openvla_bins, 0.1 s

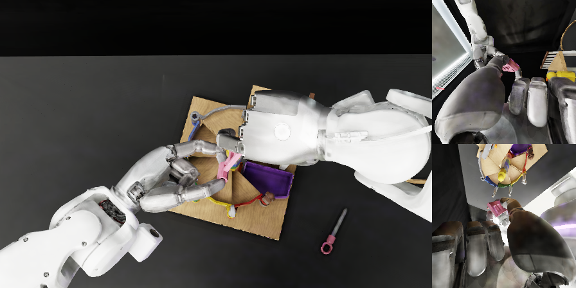R 44 -8 684, -24 -5 97, 88 41 24, 33, tips -50 -74 197, -47 -115 197, -26 -77 96, -8 -80 90, 10 -86 79. L 7 45 719, 99 6 -13, 14 -71 69, 27, tips -47 78 193, -46 114 194, -25 79 99, -6 81 93, 14 87 84. Camera 1030, 0 -20 -98

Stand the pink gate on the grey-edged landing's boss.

128 128 129 128 128 128 83 128 128 128 128 128 128 128 128 128 128 128 128 128 128 128 128 128 128 128 128 128 0 128 128 128 128 128 128 128 128 128 128 128 128 128 128 128
